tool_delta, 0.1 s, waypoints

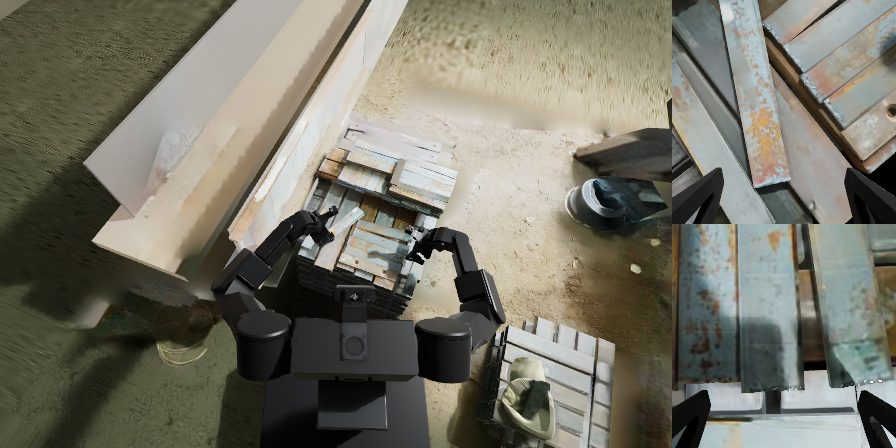R 307 1265 626, -45 87 20, 41 0 91, 95. L -28 1186 654, 44 86 26, 51 0 -86, 80. Camera 1288, 1 86 50, 100 -1 0

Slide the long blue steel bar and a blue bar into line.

R472511426499496501501 L500500500500500500501
